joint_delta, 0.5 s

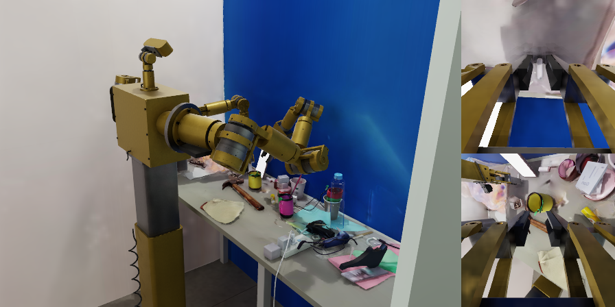R joints -37 72 74 -82 58 104 40, 489 -63 202, 8 59 -80, 9 -81 -58, 25. L joints 10 89 84 17 8 -91 -14, 590 203 23, 9 0 -100, -2 100 0, 20. Camera -727 -1442 890, 55 76 -34, 81 -59 0

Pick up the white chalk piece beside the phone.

R494500503496502499500501 L505500500510499496501499
